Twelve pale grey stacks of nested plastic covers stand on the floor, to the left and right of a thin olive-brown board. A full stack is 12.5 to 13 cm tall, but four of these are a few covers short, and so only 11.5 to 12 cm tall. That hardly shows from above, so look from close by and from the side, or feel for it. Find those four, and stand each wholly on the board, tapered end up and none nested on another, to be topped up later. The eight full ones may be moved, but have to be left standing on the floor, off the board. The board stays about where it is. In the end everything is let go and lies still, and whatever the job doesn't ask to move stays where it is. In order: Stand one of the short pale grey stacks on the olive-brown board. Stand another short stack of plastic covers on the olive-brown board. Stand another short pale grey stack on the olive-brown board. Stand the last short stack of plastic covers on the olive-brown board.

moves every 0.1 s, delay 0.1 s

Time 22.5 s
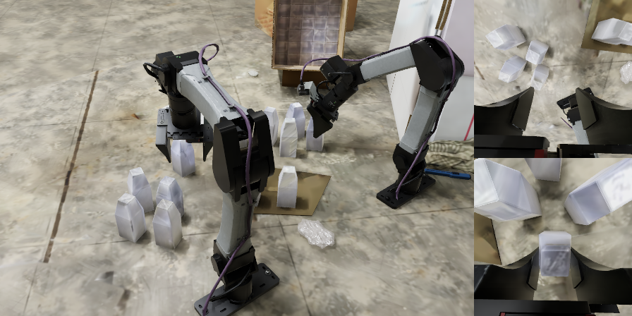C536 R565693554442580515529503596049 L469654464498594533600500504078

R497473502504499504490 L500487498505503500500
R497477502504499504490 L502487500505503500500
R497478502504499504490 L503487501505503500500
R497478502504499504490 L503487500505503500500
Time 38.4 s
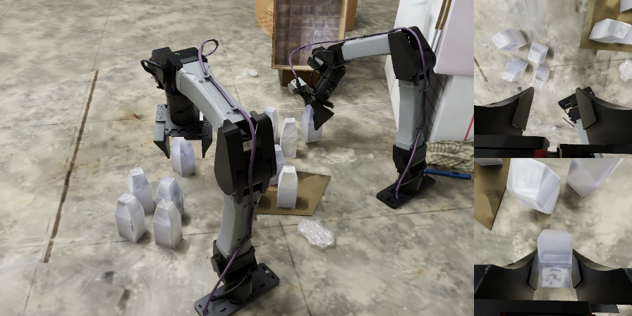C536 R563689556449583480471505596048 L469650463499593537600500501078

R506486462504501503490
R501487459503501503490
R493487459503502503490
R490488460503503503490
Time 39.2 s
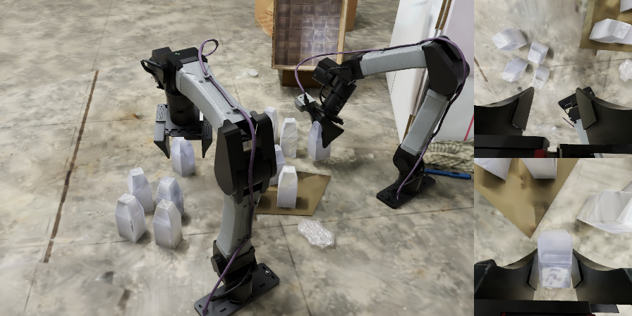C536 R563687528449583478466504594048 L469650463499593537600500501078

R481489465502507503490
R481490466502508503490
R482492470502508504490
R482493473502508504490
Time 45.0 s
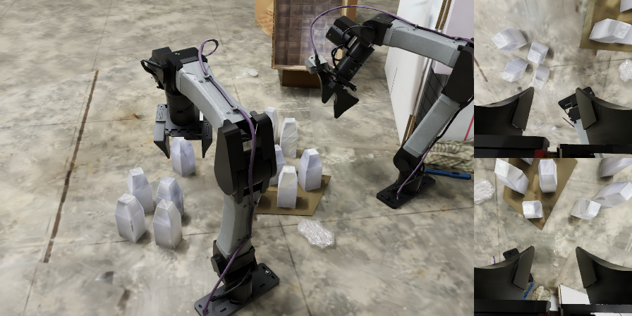C536 R566655525445583487474497597078 L469650463499593537600500501078

R503503500495496499500
R501502497495496499500
R500502496495496499500
R500502496495497499500
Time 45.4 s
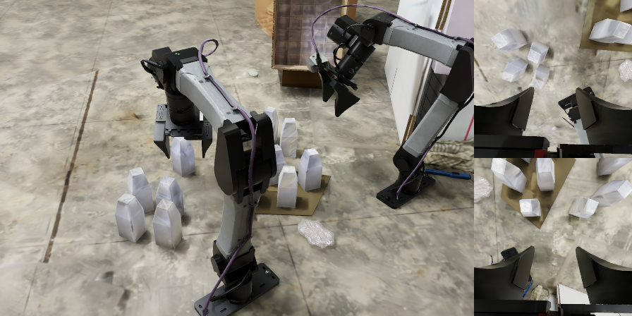C536 R567655526445582487474497596078 L469650463499593537600500501078

R500503496495497499500
R500503496495497499500
R500503497496498499500
R501501497497498499500
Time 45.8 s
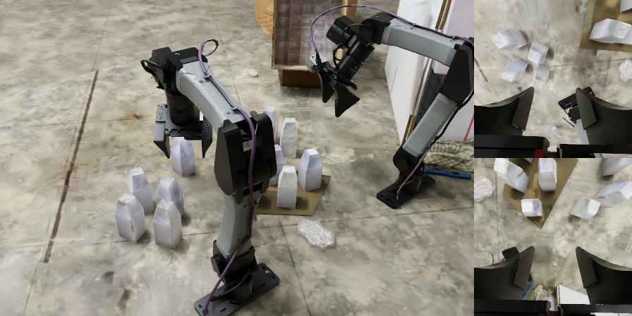C536 R567655526446582485472500596078 L469650463499593537600500501078

R501500498
hold
hold
hold
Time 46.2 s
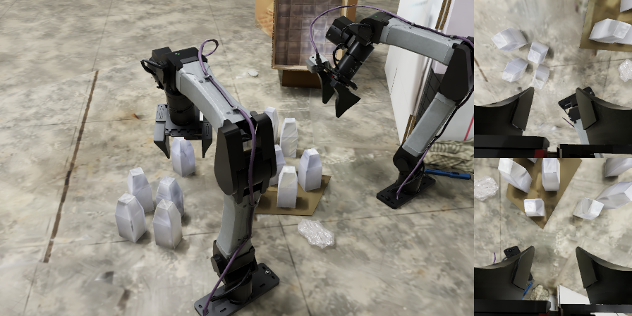C536 R567655525446582482471502596078 L469650463499593537600500501078

hold
hold
hold
hold
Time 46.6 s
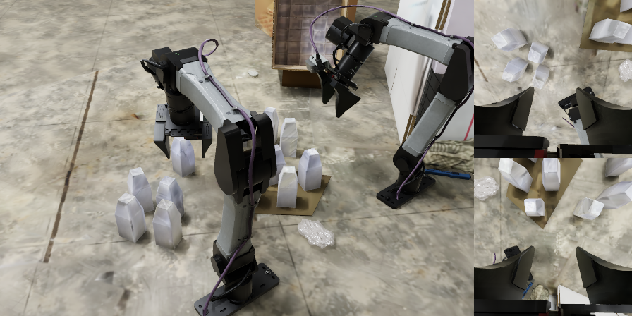C536 R567655525446582482470502596078 L469650463499593537600500501078

hold
hold
hold
hold
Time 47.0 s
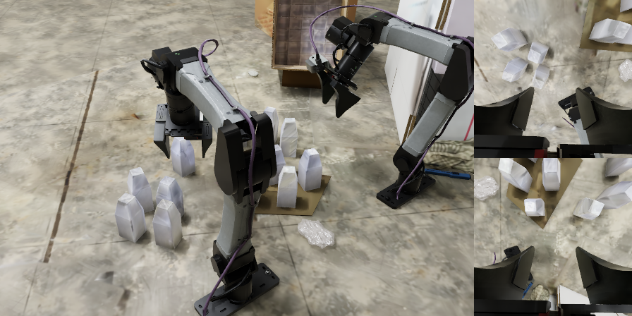C536 R567655525446582482470502596078 L469650463499593537600500501078

hold
hold
hold
hold
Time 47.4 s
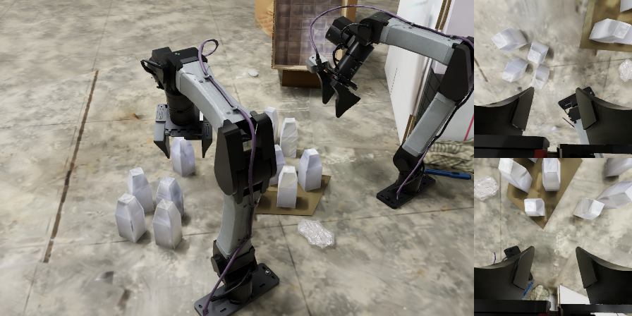C536 R567655525446582482470502596078 L469650463499593537600500501078

done
